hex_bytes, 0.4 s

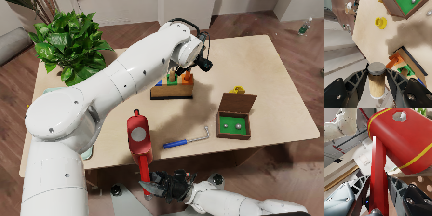R -66 785 140, -90 -40 18, -13 63 76, 33. L 116 579 522, 31 79 52, -55 60 -58, 38. Camera 817, 0 88 48, 100 0 0

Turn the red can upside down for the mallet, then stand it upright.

800800800800800800FFF80B821821800800800FFF
